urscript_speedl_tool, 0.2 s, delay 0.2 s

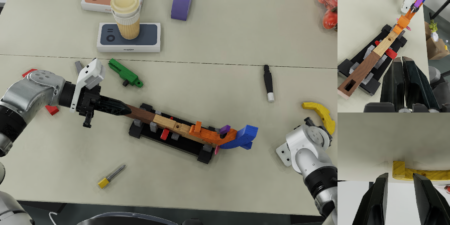R 380 664 236, 64 70 32, -45 0 89, 25. L -89 544 255, 92 38 -9, 10 -45 -89, 0. Camera 683, 0 91 41, 100 0 0

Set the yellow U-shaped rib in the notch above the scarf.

speedl(in_tool([0.002, -0.003, 0.004, 0.00, 0.00, 0.00]), a=5) # right
rq_move(174) # right
speedl(in_tool([0.000, 0.000, 0.000, 0.00, 0.00, 0.00]), a=5) # left
rq_move(255) # left
